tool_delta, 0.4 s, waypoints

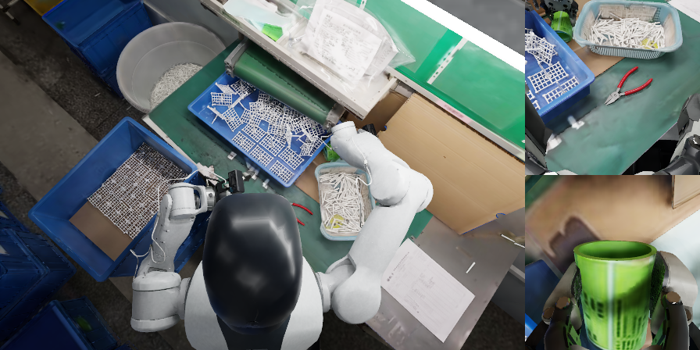R 328 1096 470, 26 93 27, 28 19 -94, 62. L -27 908 229, 94 28 17, 18 0 -98, 120. Camera 1124, -1 95 31, 100 2 0

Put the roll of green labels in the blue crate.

R557512429507523494488 L500500500500500500500
